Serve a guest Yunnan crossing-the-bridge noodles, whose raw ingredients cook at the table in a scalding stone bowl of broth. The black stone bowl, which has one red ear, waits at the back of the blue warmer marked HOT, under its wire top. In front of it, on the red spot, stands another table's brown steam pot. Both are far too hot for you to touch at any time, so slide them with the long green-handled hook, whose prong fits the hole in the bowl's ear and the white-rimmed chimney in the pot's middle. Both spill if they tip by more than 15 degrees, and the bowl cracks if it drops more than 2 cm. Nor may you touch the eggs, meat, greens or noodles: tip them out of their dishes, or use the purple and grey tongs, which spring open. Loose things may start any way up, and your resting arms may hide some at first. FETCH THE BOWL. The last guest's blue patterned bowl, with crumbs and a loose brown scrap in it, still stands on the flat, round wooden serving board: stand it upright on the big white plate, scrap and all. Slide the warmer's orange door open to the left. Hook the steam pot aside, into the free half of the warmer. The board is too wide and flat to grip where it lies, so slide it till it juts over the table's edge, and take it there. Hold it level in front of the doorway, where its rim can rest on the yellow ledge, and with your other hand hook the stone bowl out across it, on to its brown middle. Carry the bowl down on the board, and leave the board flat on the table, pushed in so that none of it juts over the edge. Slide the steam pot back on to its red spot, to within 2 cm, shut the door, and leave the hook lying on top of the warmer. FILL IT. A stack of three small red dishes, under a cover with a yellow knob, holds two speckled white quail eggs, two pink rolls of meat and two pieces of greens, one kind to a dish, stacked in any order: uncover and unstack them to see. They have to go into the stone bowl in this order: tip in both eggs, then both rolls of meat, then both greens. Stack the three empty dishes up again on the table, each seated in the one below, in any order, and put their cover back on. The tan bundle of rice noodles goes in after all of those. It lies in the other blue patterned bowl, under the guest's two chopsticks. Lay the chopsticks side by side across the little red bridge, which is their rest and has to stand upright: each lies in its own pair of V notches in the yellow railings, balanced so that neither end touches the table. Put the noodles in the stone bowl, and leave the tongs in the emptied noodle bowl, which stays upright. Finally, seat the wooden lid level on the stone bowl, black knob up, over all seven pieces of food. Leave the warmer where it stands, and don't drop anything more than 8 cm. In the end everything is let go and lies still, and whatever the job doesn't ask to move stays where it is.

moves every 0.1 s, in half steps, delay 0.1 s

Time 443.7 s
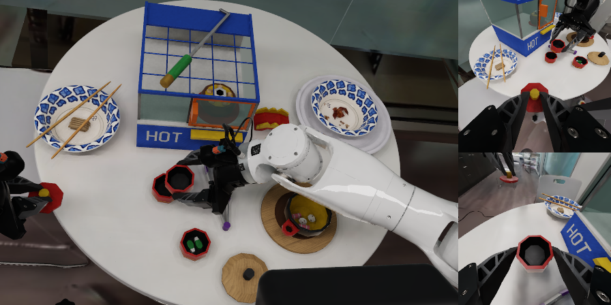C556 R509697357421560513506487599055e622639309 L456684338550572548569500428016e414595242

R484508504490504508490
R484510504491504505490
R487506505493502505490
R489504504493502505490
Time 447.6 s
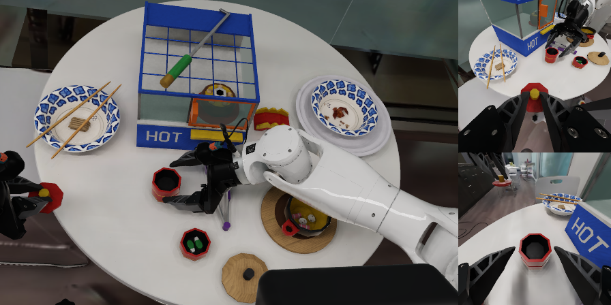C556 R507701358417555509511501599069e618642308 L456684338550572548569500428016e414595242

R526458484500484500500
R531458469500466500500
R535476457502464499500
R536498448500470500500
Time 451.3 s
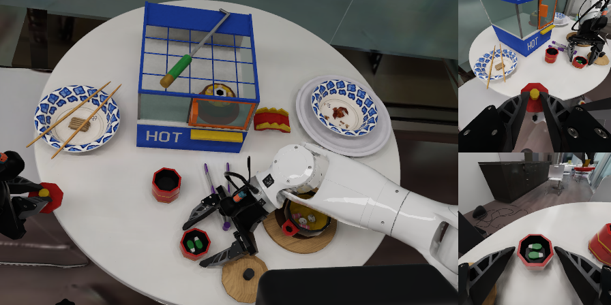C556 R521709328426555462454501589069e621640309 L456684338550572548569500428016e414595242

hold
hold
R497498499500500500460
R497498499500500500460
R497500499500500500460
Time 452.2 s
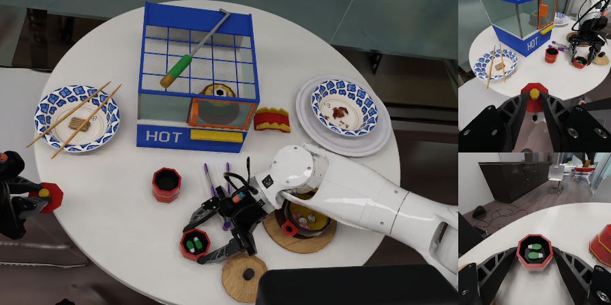C556 R520709327425554462454500589055e622639308 L456684338550572548569500428016e414595242

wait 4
R501470502
R501440502
R522420526508498499490
R546418545514498497490
R553438553513500495490
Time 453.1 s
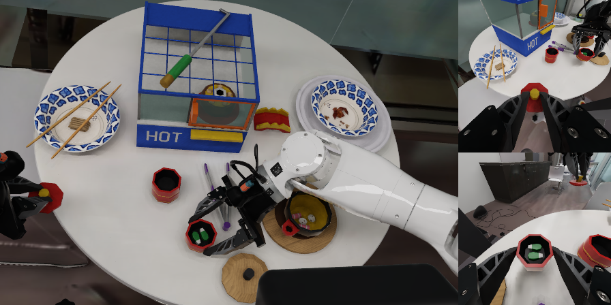C556 R524698330426556463454498589055e626635309 L456684338550572548569500428016e414595242

R553460545509500497490
R553472540508500497490
R534482530506500500490
R537488531508500499490
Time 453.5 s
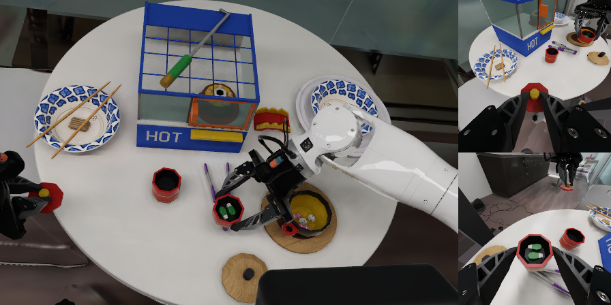C556 R534690339427560467454493588055e632628308 L456684338550572548569500428016e414595242

R551488535509498497490
R562486548513500495490
R539490531508500497490
R541494530508500497490
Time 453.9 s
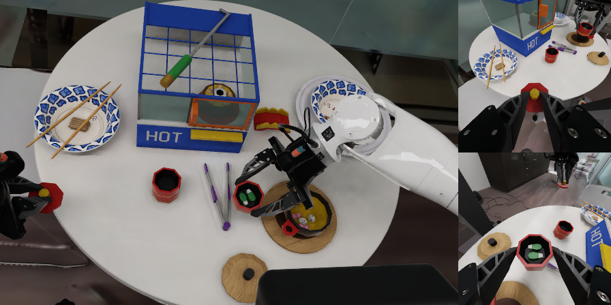C556 R543687346429564470453488587055e635624307 L456684338550572548569500428016e414595242

R552494536509498497490
R564494547509500497490
R541496530506500498490
R543498529508500497490
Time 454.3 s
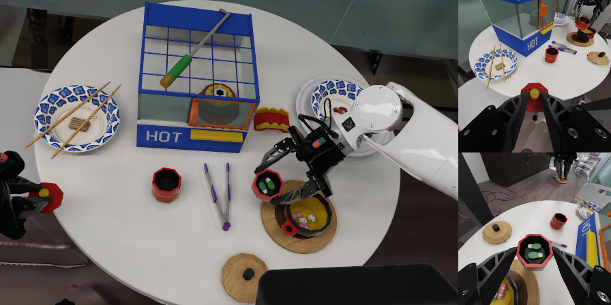C556 R553686352430566473452484586055e637622306 L456684338550572548569500428016e414595242

R553498534510498498490e509478501
R565498544509500497490e509474501
R543500529505502496490
R543502525508500497490
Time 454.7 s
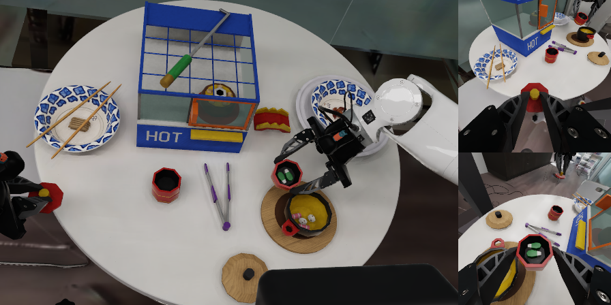C556 R563686359431569477451480585055e638619306 L456684338550572548569500428016e414595242

R558504530514498497490
R571504538515500495490
R544500527509500497490
R542514504508500497490
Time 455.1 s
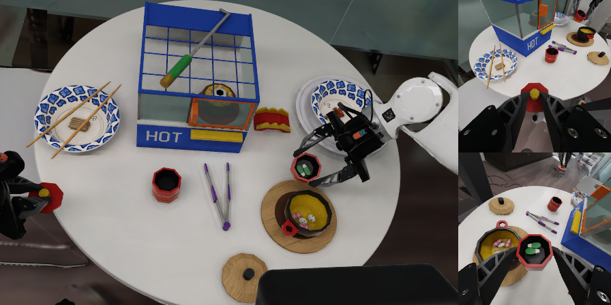C556 R574687364433572482449474582055e640617305 L456684338550572548569500428016e414595242

R554528491509498497490
R555530488508498497490
R523512487519498495490
R504498488531500491490
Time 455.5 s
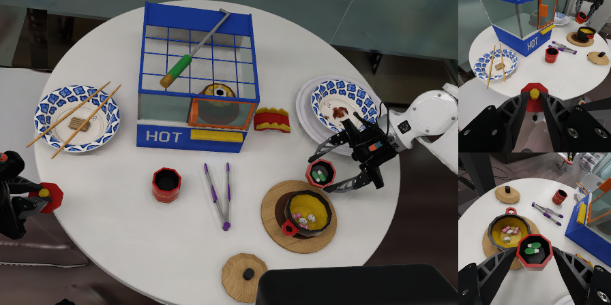C556 R583691364435575487448468579055e644616300 L456684338550572548569500428016e414595242

R493490481534498490490
R493492481535498491490
R494494479535498491490
R495494481534498490490
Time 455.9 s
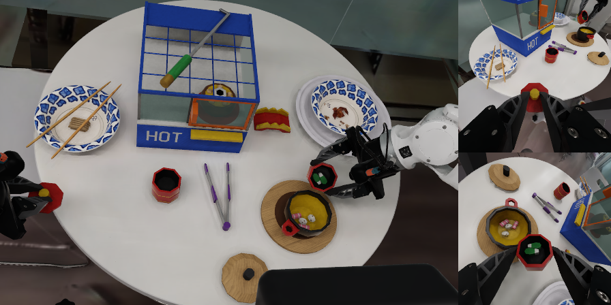C556 R583690362441580508445452569055e650610290 L456684338550572548569500428016e414595242

R493496481533498492490
R493498481533498492490
R498500482534498490490
R496498482534498490490
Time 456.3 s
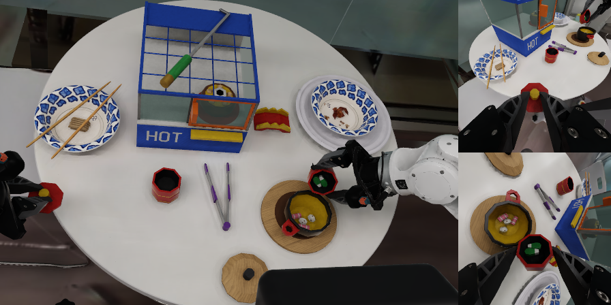C556 R582689360446579530441440554055e654604281 L456684338550572548569500428016e414595242

R496500482533500492490
R494502483533500492490
R496504482533498490490
R494504483533498490490
